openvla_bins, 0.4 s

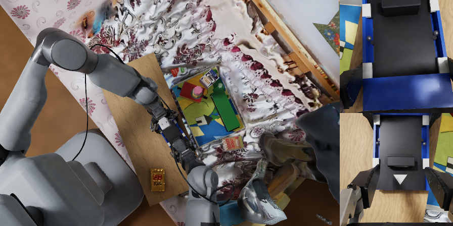R 37 129 1212, -21 -32 92, 84 -54 1, 58. L -5 68 1279, 29 49 82, -84 54 -2, 88. Camera 1390, -1 -5 -100

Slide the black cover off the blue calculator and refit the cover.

125 124 138 128 128 128 144 128 128 128 128 128 128 121
